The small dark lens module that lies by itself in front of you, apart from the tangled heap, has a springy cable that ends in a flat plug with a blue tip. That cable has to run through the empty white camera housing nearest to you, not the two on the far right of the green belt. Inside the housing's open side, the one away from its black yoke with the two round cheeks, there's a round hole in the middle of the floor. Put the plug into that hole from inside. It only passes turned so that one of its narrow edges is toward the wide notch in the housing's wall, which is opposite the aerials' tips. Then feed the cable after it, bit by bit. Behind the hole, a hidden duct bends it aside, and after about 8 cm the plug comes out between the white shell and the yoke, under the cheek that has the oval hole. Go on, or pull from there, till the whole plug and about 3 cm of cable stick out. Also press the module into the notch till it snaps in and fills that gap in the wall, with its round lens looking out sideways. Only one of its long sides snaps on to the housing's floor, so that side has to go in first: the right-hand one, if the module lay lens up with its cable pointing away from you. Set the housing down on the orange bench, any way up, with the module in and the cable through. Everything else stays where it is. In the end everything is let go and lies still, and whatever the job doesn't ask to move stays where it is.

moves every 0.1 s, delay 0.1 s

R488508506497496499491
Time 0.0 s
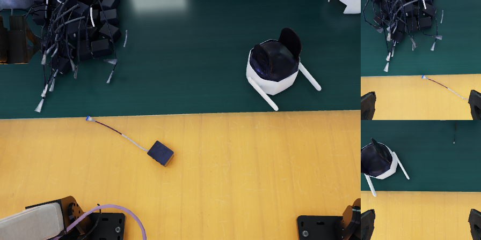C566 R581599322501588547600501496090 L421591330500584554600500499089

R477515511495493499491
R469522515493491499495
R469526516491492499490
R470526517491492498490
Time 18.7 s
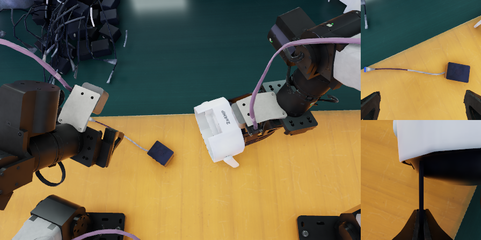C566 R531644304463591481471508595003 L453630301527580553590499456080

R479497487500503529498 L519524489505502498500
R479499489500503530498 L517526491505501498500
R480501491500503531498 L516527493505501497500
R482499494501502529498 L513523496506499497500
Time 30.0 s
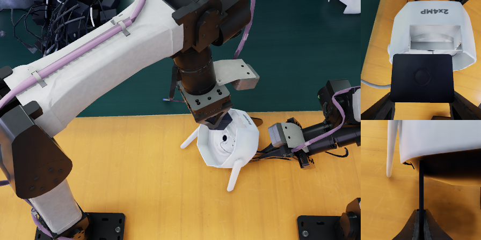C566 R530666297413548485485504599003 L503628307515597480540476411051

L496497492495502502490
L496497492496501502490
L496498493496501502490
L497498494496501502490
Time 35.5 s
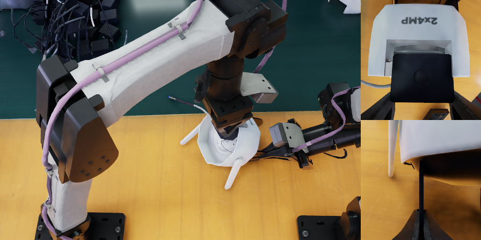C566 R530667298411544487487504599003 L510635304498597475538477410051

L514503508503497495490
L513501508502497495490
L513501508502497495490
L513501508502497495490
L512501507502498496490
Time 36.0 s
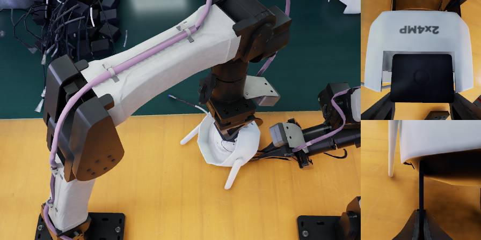C566 R530667298411544487487504599003 L511636304498597475539478411051

L512501507502498496490
L511501506502499495490
L511501506502499495490
L511501506503499495490
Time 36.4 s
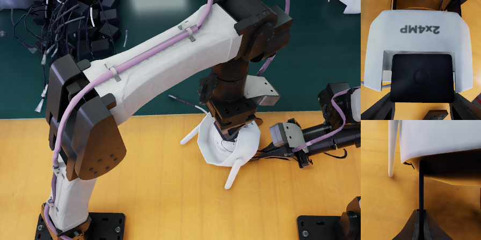C566 R530667298411544487487504599003 L511635304497597474540477411051

L507499505503499494490
L503498505503499493490
L502497504503500493490
L499495503502500493490
L496492503502501494490
L497489504502501494490
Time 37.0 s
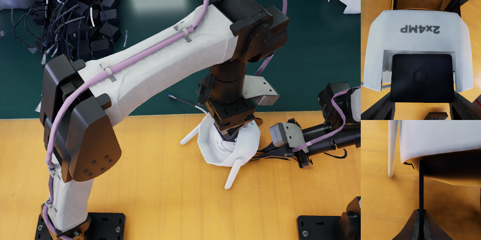C566 R530667298411544487487504599003 L510636304500597474540476412051

L497487504503501495490
L498487503503502496490
L498487502503502496490
L498487502503502496490
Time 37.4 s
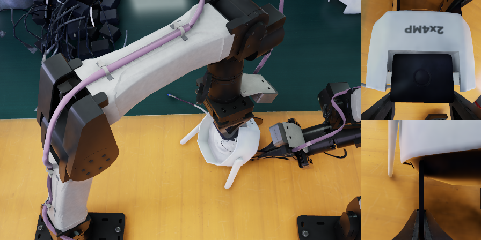C566 R530667298411544487487502599003 L510636305501597474541476412051

L498487502503502496490
L498487502503502496490
L498487502503502496490
L498487501503502496490
R500500498 L499488500502502497490
R501501496 L500491498501501497490
R502503496497500498498 L501494497
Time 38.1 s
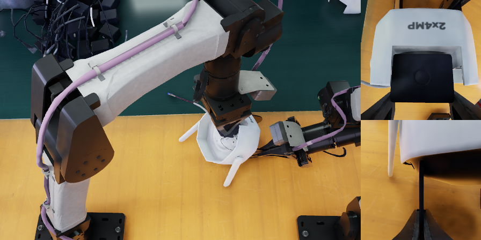C566 R529666299410543488487500599003 L509633306502597478539478411051

R502504496497500497498 L502498497
R502504495497500497498 L502499497
R502505495497500497498 L502499498
R502505495497500497498 L502499498
R502504496497500497498 L502499498
R502503496497500497498 L502499498
R502503496497500498498 L498500496
R502503496497500498498 L494502494
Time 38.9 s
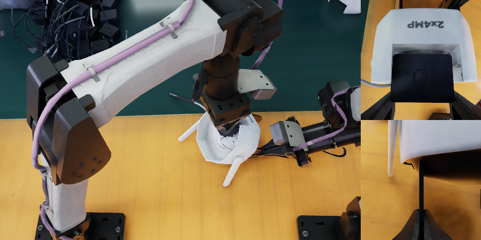C566 R529666299410542488487500599003 L509633305503597478539478410051

R502503496498500498498 L490499494
R501502497 L486495495
R501502498 L483490496
L481487498
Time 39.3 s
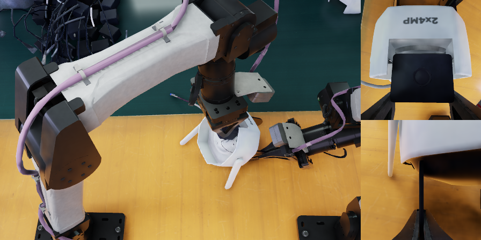C566 R530667298411545486486503599003 L509630305510597479538477410051

L482493498498501506490
R499499502 L480500496495501512490
R500499502 L480506495495501514490
R500499502 L479510493494501515490
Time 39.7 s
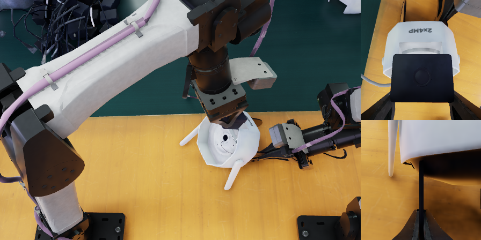C566 R530667297412544486486503599003 L510623307519597483536477409051

R500499502 L476517492493501517490
R500500502 L475519493494501518490
R500500502 L475519495495500518490
R500499502 L476519496495500518490
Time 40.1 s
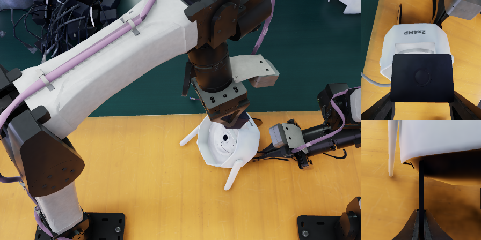C566 R530667297412544486486504599003 L510622305519596481535475410051

R500500502 L477518497496500517490
R500500502 L480516498497500515490
R500500502 L484508498498500511490
R500499502 L488502498499500506490
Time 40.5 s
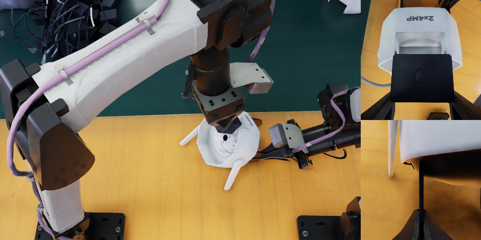C566 R530667297411544486486504599003 L506627305507597477538476410051

R500499502 L493500498500500503490
R500500502 L497500499
R500500502
R500499502
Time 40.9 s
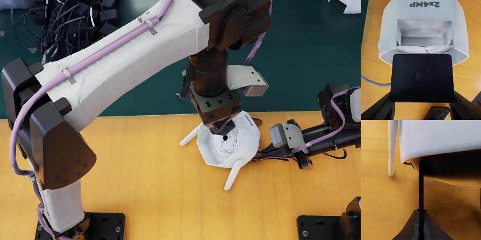C566 R530667297411544486486504599003 L505628305504597477538478410051

hold
hold
L500500498
R500500502 L502500498
L503500498
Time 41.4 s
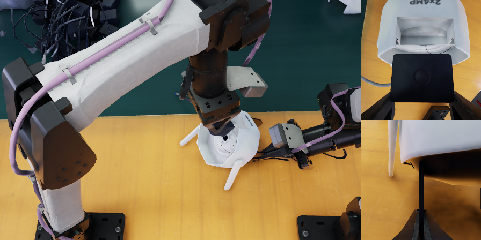C566 R530667297411544486486504599003 L504628304503597477539477411051

L504500498
L504500499
L504499499
L504498500
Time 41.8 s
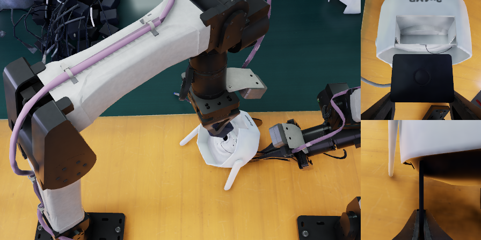C566 R530667297411544486486504599003 L504629304503597476539477411051

L504498500
L504498500
L504498499
L503498499
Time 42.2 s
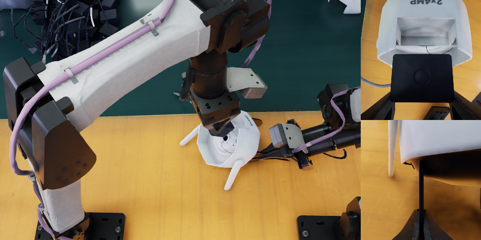C566 R530667297411544486486504599003 L505629305504597477539477411051

L502498498
L501497498
L501497499
L501498499
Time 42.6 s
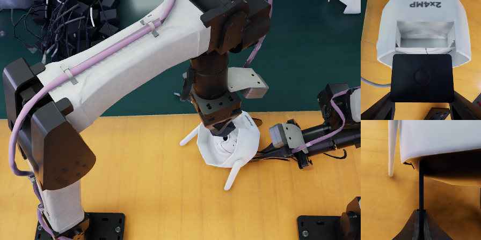C566 R530667297411544486486504599003 L505629304504597478539478411051

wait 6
L501499500
L502500500
L502501500
L503501500
L504502501
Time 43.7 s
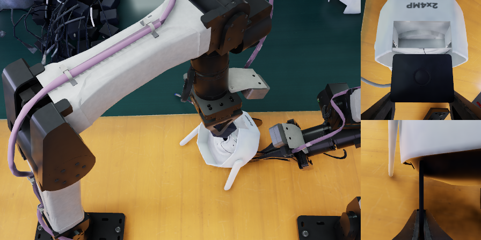C566 R530667297411544486486504599003 L506629304505597477538477411051

L505504502
L506505502
L508507503
L510509504
L511510504
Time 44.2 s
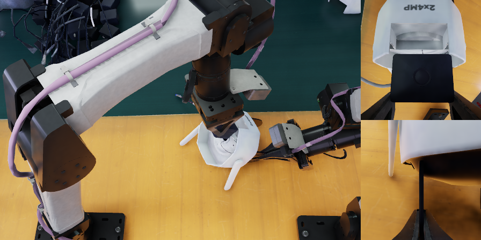C566 R530667297411544486486504599003 L506629303505597478538477410051

L512513505
L511514505
L510515505
L510515505
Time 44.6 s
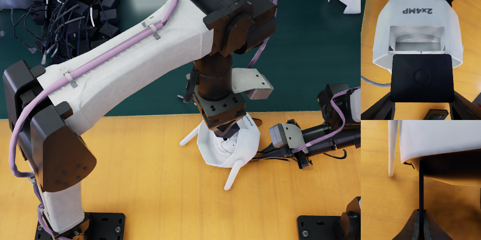C566 R530667297411544486486504599003 L507628303505597478538478410051

L509515505
L510515505
L510515505
L500500500
L500500500
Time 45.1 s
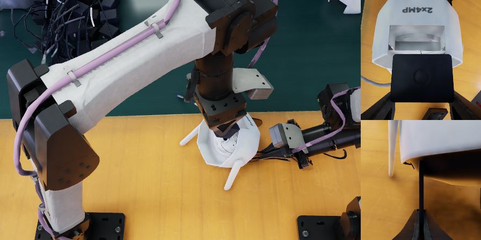C566 R530667297411544486487504599003 L507628303504597477539477411051

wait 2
L501502502499503497490
L500503503497505495490
L500505504496508494490
L500506504494509492490
L499506505495507494490
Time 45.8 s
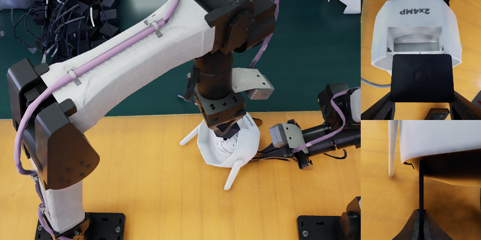C566 R530667297411544486487504599003 L507628304507597475533474409051

L497507505497505496490
L496507505498504499490
L495507505498503500490
L497508505500500501490
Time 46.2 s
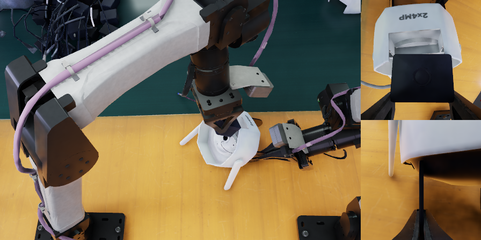C566 R530667297411544486487504599003 L507628305510596473529472409051

L498508504501498503490
L499508503502496504490
L500509503504494504490
L502511503505494504490
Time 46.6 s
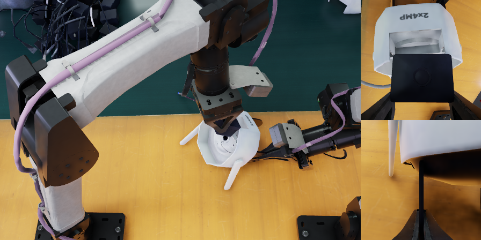C566 R530667297411544486487504599003 L507628305509596473532472410051

L504512503505495504490
L508511504505496503490
L500500500500500500490
L500500500500500500490
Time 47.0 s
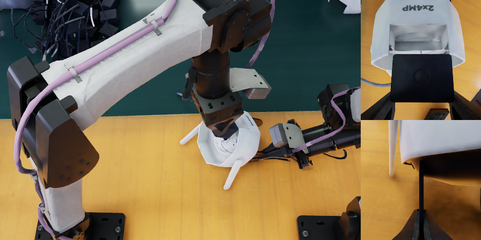C566 R530667297411544486487504599003 L506629304506597475537474411051

hold
L502500501
L502501503500503497490
L502501504499505495490
L501502505499506495490
L501502505499506494490
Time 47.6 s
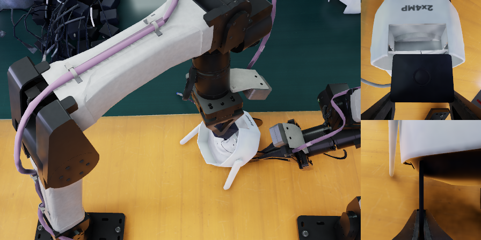C566 R530667297411544486487504599003 L506629304506597475534474410051

L501503506499504495490
L500503506499503496490
L499504506
L499504507
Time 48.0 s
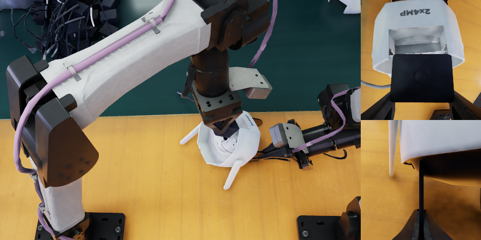C566 R530667297411544486487504599003 L507629305509596474530472409051

L498504506
L498504505
L498504504
L496504503
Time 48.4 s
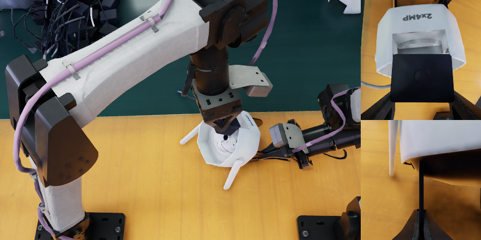C566 R530667297411544486487504599003 L508629306511596475529473408051

L494504501
L493504500498500503490
L493504500499500503490
L493503500499500503490
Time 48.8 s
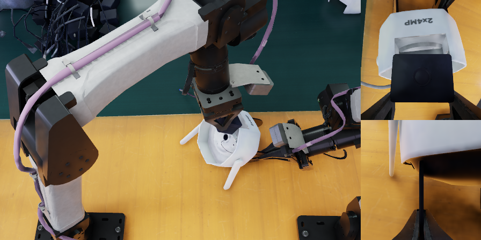C566 R530667297411544486487504599003 L508629306512596474528471408051

L494502500500500503490
L496501500
L497501501
L497501501
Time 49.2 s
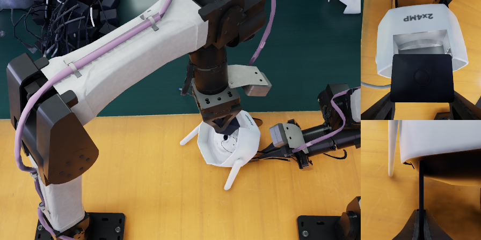C566 R530667297411544486487504599003 L507630306511596473529471409051

L498500500
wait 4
L502501500501498501490
L505502499502497502490
L507503498503496502490
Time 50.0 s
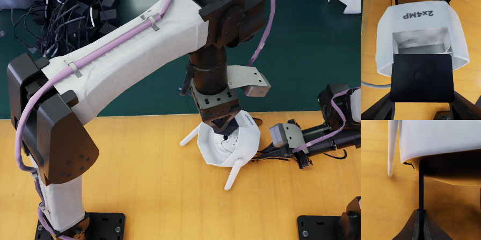C566 R530667297411544487487504599003 L506630306510596473530471409051

L509503498504495502490
L510504498503496501490
L512505499503496500490
L513505499502497499490
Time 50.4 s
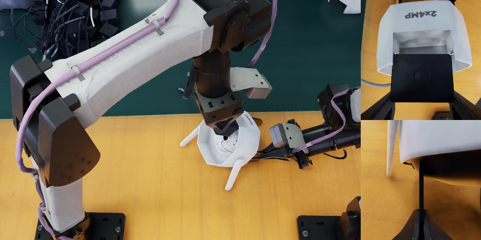C566 R530667297411544487487503599003 L507631305507597476534476409051

L513505499502497499490
L512504499501498498490
L511502499501498497490
L510500499501499497490
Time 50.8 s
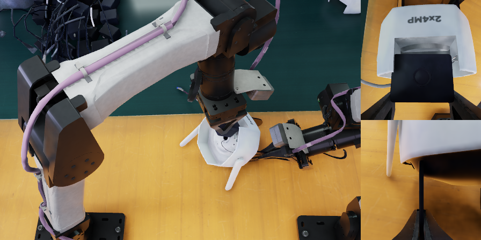C566 R530667297411544487487503599003 L508632305505597478536478409051

L510500499501499497490
L510499499501500497490
L510499499500500496490
L509499499500500496490
